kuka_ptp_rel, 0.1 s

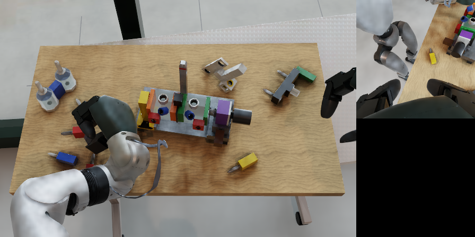R joints -32 -66 -1 0 -2 15 62, 278 -220 248, -34 59 -74, 92 36 -13, 39, tips -27 53 125, -25 99 122, -53 37 50. L joints -58 35 -95 18 95 70 -69, 331 199 116, 1 71 -70, 100 -1 1, 13, tips 16 71 117, 19 91 115, 49 35 46. Camera 1 3 803, 46 3 -89, 1 -100 -3

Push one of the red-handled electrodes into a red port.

R: GRIP(45.2)
L: PTP_REL {A1 -0.01, A2 0.09, A3 -0.03, A4 -0.06, A5 0.01, A6 0.07, A7 0.01}
L: GRIP(0.0)
